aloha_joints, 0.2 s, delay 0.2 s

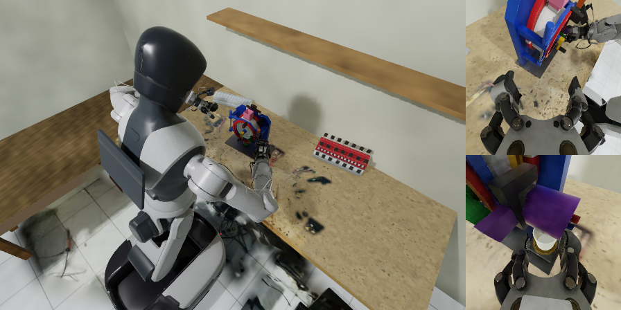R joints -48 -55 23 -70 -41 1 -7, 554 -94 69, 77 56 -31, 59 -81 0, 60. L joints 51 -24 -46 -95 13 -34 -27, 468 222 237, 42 -75 -51, -78 -58 22, 98. Camera -269 -590 1164, 47 43 -77, 67 -74 0
[0.898, -0.423, -0.809, -1.652, 0.228, -0.595, -0.466, 0.81, -0.839, -0.966, 0.400, -1.229, -0.710, 0.010, -0.128, 0.50]

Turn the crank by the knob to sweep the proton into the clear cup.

[1.135, -0.236, -0.818, -1.938, 0.083, -0.285, -0.173, 0.61, -0.931, -0.769, 0.418, -1.470, -0.684, 0.062, -0.129, 0.50]
